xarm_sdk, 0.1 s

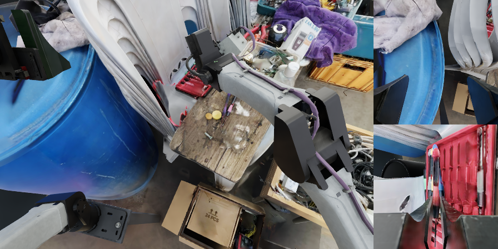R 554 80 44, 85 -1 -53, -36 -74 -57, 10. L 276 364 305, 82 1 -57, 1 -100 0, 87. Camera 62 0 558, 42 18 -89, 20 -97 -10
right.set_servo_cartesian([554.1, 79.6, 44.4, -132.5, -38.9, -60.5])
right.set_gripper_position(101)
left.set_servo_cartesian([275.5, 363.6, 304.6, 179.6, -55.0, 1.2])
left.set_gripper_position(850)

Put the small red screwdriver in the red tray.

right.set_servo_cartesian([558.5, 73.6, 37.0, -133.7, -40.2, -61.2])
right.set_gripper_position(0)
left.set_servo_cartesian([275.6, 363.5, 304.9, 179.6, -55.1, 1.1])
